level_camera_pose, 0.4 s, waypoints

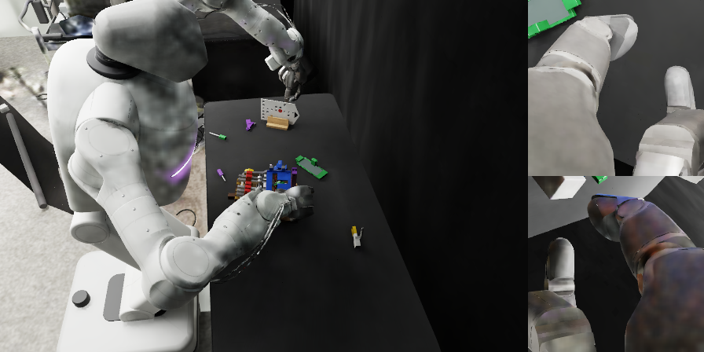R 96 900 769, 1 76 65, -100 -5 8, 21, tips -44 -80 196, -42 -107 196, -24 -78 97, -5 -82 91, 16 -87 80. L 95 878 1227, -35 88 -31, 47 45 76, 30, tips -46 76 197, -45 114 197, -25 77 99, -5 79 94, 14 83 85. Camera 1058, 0 73 69, 100 0 0
R524725442501576565400495508021t500500500i500500500m500500500r500500500l500500500 L524720557465588469547545576030t500500500i500500500m500500500r500500500l500500500

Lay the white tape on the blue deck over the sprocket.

R524725442501576565400495508023t500499500 L529730573469594484540528587029
